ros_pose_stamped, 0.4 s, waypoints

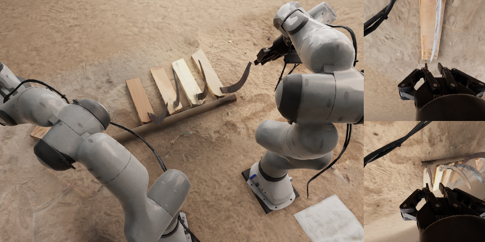R 407 -409 303, 32 34 -88, 4 93 38, 38. L 680 635 157, 12 12 -99, -73 69 0, 38. Camera -182 255 1132, 47 -22 -86, -42 -91 0
right_pose: {position: {x: 0.4070, y: -0.4094, z: 0.3033}, orientation: {x: 0.050, y: 0.969, z: 0.186, w: 0.156}}
right_gripper: {position: 0.0383}
left_pose: {position: {x: 0.6799, y: 0.6349, z: 0.1572}, orientation: {x: -0.393, y: 0.915, z: 0.033, w: 0.078}}
left_gripper: {position: 0.0381}

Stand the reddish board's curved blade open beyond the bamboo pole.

right_pose: {position: {x: 0.4070, y: -0.4095, z: 0.3034}, orientation: {x: 0.050, y: 0.969, z: 0.186, w: 0.156}}
right_gripper: {position: 0.0379}
left_pose: {position: {x: 0.6764, y: 0.6371, z: 0.1081}, orientation: {x: -0.393, y: 0.915, z: 0.032, w: 0.081}}
left_gripper: {position: 0.0345}
